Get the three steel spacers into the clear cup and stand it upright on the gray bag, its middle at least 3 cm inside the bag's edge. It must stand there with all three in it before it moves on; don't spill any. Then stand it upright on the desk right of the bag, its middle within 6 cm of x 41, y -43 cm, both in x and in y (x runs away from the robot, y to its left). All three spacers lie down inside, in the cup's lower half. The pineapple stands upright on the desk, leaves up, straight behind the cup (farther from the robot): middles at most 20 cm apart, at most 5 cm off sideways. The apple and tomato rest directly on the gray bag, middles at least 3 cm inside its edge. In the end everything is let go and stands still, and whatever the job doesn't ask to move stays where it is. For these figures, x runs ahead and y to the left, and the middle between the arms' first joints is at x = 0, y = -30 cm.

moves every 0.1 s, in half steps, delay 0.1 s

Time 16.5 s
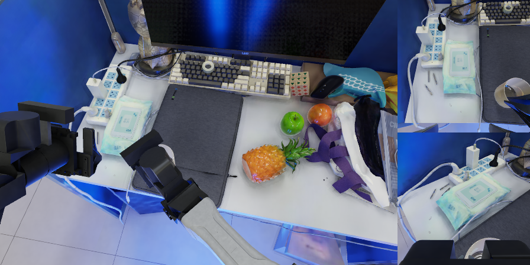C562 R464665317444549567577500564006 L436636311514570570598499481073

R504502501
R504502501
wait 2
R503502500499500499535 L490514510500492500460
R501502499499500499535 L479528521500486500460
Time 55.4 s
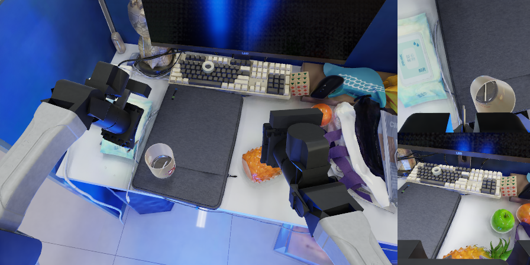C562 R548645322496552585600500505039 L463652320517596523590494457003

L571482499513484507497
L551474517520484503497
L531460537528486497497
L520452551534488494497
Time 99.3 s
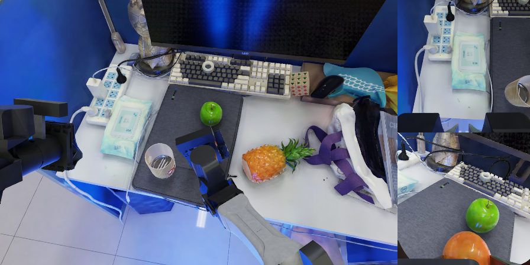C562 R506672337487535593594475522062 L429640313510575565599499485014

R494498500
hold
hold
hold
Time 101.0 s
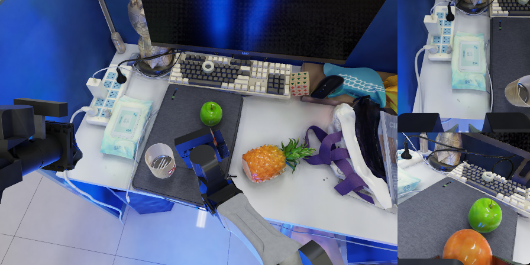C562 R505673336486537592594474524075 L429640313511575565599499485014

R510356470510500504500
R515340456513500507500
R541372459500518520500
R566422461482532533500
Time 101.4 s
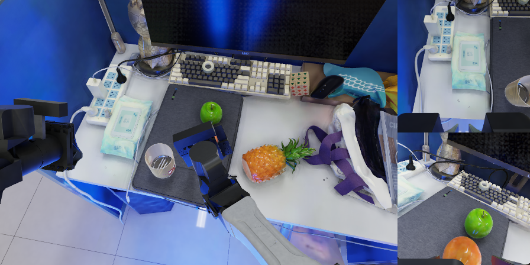C562 R505654332484532593594477524075 L429640313511575565599499485014

R595478472464548543500
R614506481454558550500
R631498489454568555500
R630482488458570560500
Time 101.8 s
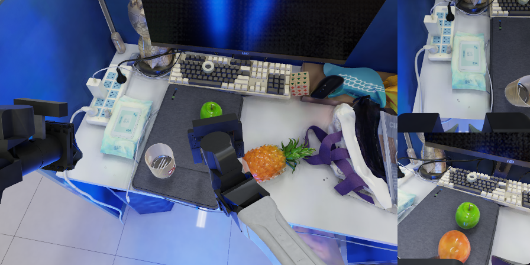C562 R518654329496549587600498505075 L429640313511575565599499485014

R617476484461568563500
R606480478462566564500
R600492475461564565500
R596502474461564565500
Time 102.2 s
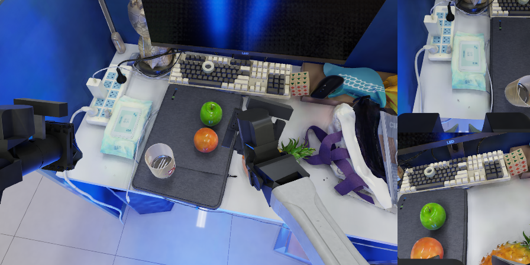C562 R537651330509563577593523470075 L429640313511575565599499485014

R595516475458562565500
R592532475455562565500
R589542475452560565500
R586542473451560567500
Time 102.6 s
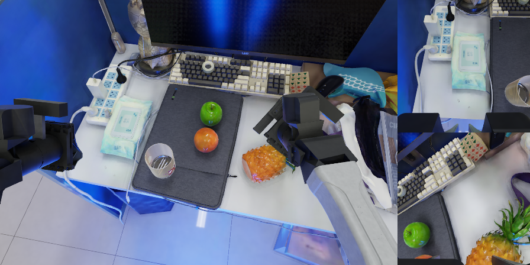C562 R553652329509578562569540440075 L429640313511575565599499485014

R575530473455556563500
R565520474461552557500
R544512476469542545500
R527508479475532537500
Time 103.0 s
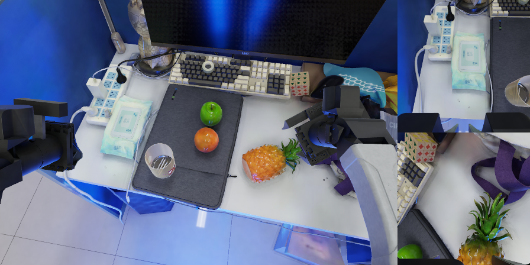C562 R567656328502589545540541418075 L429640313511575565599499485014

R510506482483520526500
R503502489489514517500
R503500491494510511500
R506498497497510509500
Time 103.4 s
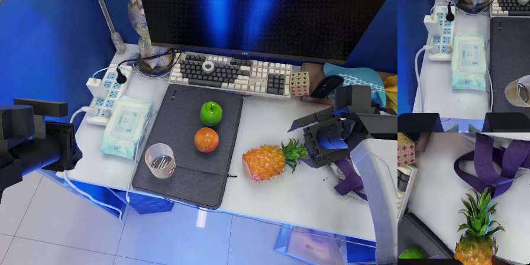C562 R567657325496592539532538413075 L429640313511575565599499485014

R508498500500508506500
R510498501499508504500
R511498500499506504500
R508498500
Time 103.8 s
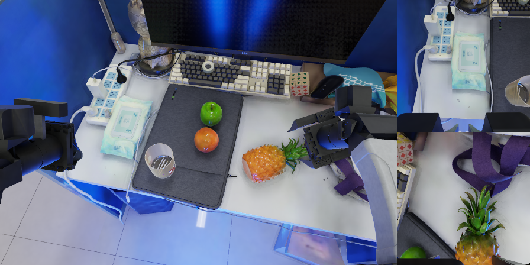C562 R567657325495592539529539413075 L429640313511575565599499485014

R504498501
hold
hold
hold
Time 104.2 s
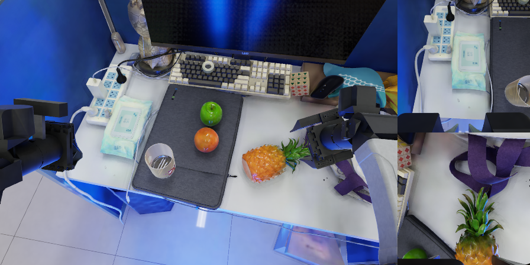C562 R568657325495592539528539412075 L429640313511575565599499485014

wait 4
R503518506
R507536510
R510562515
R516584521
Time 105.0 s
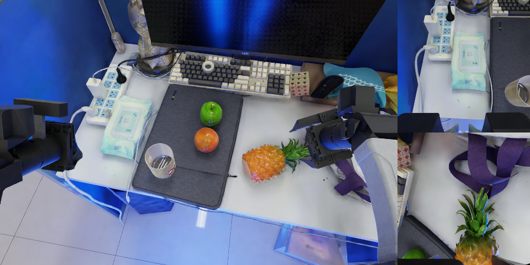C562 R568659326495592539528538412075 L429640313511575565599499485014

R517590520
R517582520
R517568520508500497500
R513558521510500496500
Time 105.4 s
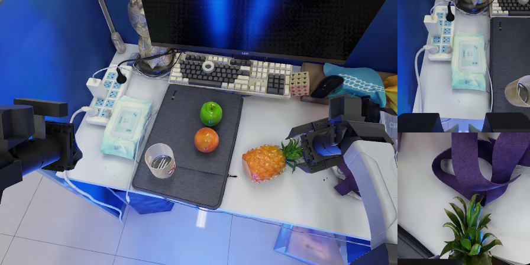C562 R569672326494594535527535410075 L429640313511575565599499485014

R511554520510498496500
R511552517508498497500
R510540513508498497500
R510528510506498497500
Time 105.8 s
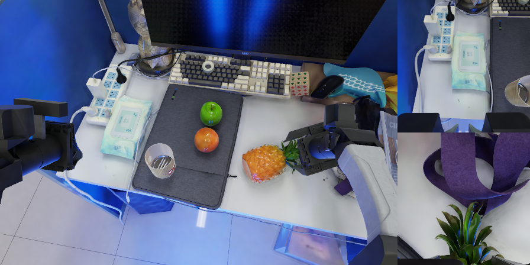C562 R569679327495593537527537411075 L429640313511575565599499485014

R511516508506498497500
R511512508506498497500
R510512507506498497500
R509512506
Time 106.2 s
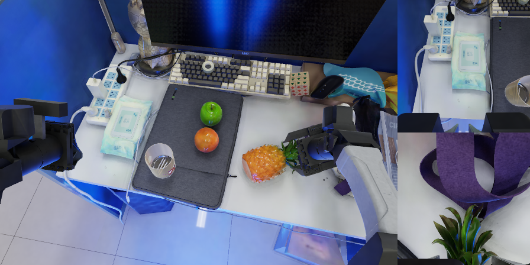C562 R569679328495592538527538411075 L429640313511575565599499485014

R509512503
R506508500
R503502500
hold
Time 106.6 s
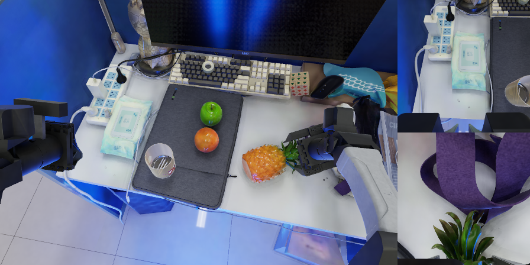C562 R571681329495592539528539412075 L429640313511575565599499485014

hold
hold
hold
R500500497500502500460
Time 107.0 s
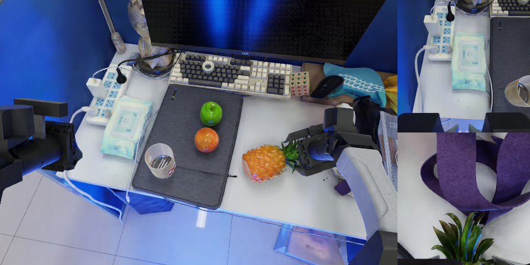C562 R571681329495592539528539412075 L429640313511575565599499485014

R500500497500502500460
R500498500500502500460
R500492503501502499461
R501490504501502499476
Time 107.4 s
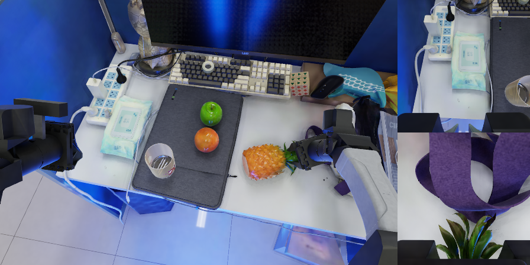C562 R570682328495592538528538412022 L429640313511575565599499485014

R500490503501502499479
R500490503501500499480
R500490503501500499480
R500490503501500499480
R500492503
R500490503
R500490503
R500490503
R500492503
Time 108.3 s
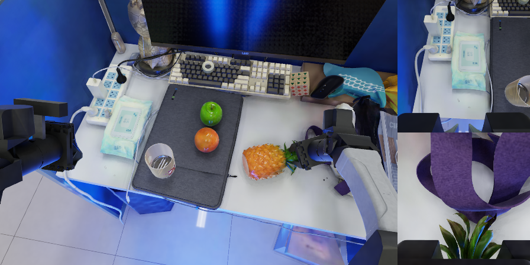C562 R571682328495592539528539412021 L429640313511575565599499485014

R500494500
hold
hold
hold
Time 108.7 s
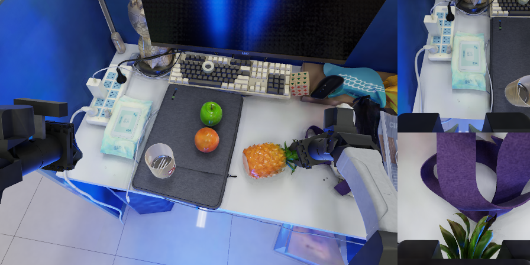C562 R571681329495592539528539412021 L429640313511575565599499485014

hold
hold
R499472501504500499490
R500446503507498496490
R500412506515494490490
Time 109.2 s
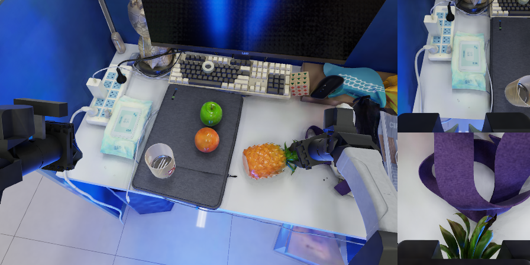C562 R571681328495592538528538412021 L429640313511575565599499485014

R500380508524490484490
R499358510538482470490
R492350514546476459490
R489362517552470450490
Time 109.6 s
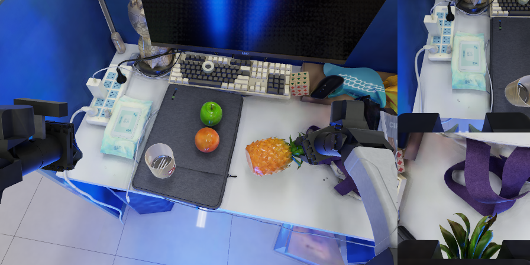C562 R571664329503587549537545419021 L429640313511575565599499485014

R490386521552468447490
R495420531549470444490
R496440541548472443490
R496458544549472444490
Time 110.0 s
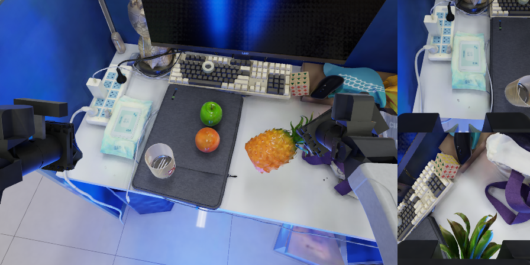C562 R568648331512571569561550438021 L429640313511575565599499485014

R493464544549472447490
R496466544552474450490
R496460547555474450490
R493454550558474453490
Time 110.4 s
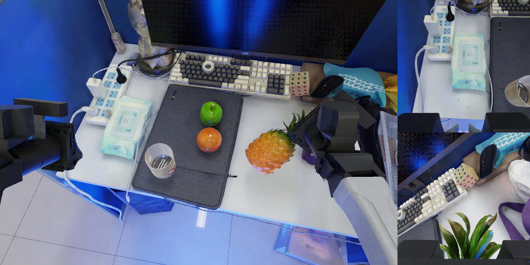C562 R566650335515556581580542456021 L429640313511575565599499485014

R488450550559474451490
R485444550560474453490
R483442548560474453490
R482446544562472454490
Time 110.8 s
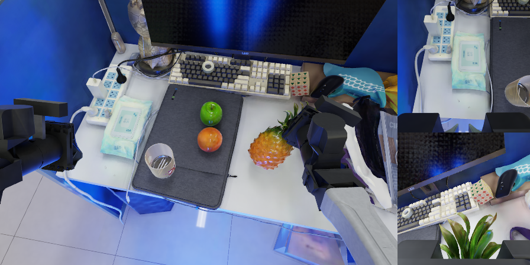C562 R564649340513536593592530476021 L429640313511575565599499485014

R482456541559472454490
R479476536556470454490
R473494533552468453490
R472512526542472460490
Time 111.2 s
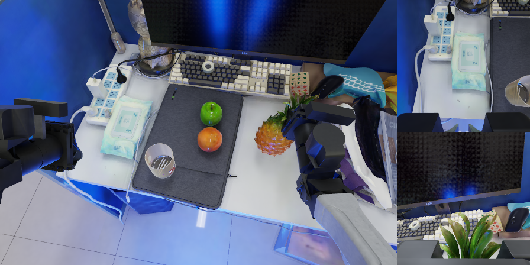C562 R564643346506509599599514492021 L429640313511575565599499485014

R475518520534476466490
R479520513525482477490
R482524510520488486490
R484536504514490491490
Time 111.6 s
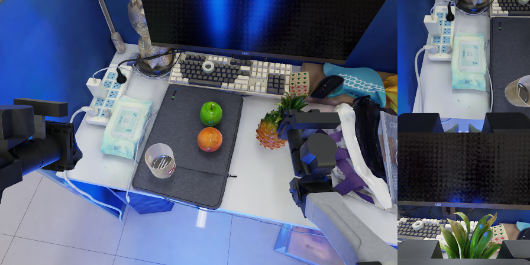C562 R561645349499498600600503501021 L429640313511575565599499485014

R487548502508492494490
R487546496504492496490
R489536494504494496490
R490526493504494496490
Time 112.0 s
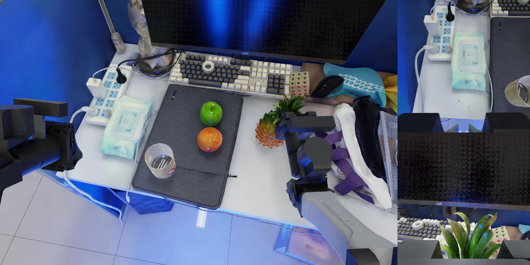C562 R561649350498496600600502502021 L429640313511575565599499485014

R489520494506494497490
R489524494503494497490
R490528493503494497490
R491526494
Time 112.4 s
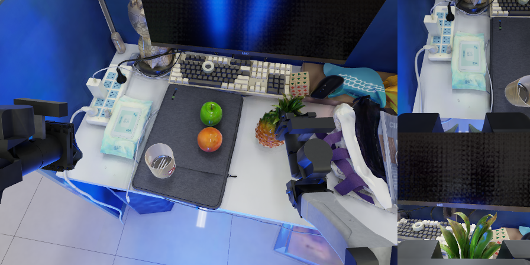C562 R561649350497494600600501503021 L429640313511575565599499485014

R493518496
R494500500
R497488500
R497492500
